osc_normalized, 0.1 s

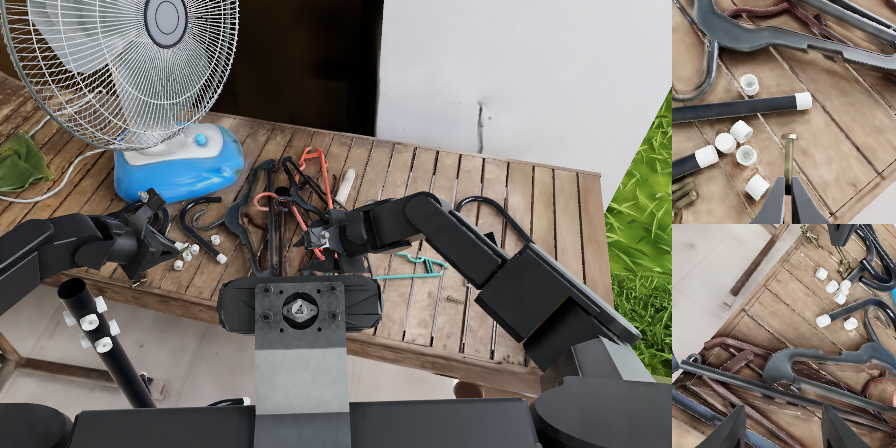R 472 15 109, 15 81 -57, 86 18 48, 38. L 522 245 73, 41 -57 -71, -80 -60 1, 3. Camera -85 -15 802, 67 -3 -74, -5 -100 0

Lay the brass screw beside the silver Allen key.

[0.001, 0.006, -0.001, 0.000, 0.000, 0.000, 0.21, -0.020, -0.055, 0.001, 0.004, -0.002, -0.033, 1.00]
